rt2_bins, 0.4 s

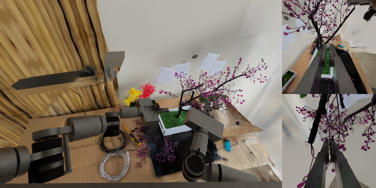R 469 -316 405, 89 -46 0, 44 86 26, 3. L 503 -135 321, 26 -93 -27, -96 -27 1, 6. Base. Camera 77 -3 911, 68 0 -73, 0 -100 -1

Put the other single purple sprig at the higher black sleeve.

0 128 128 126 128 129 128 255 128 128 128 128 128 128 236 128 128 128
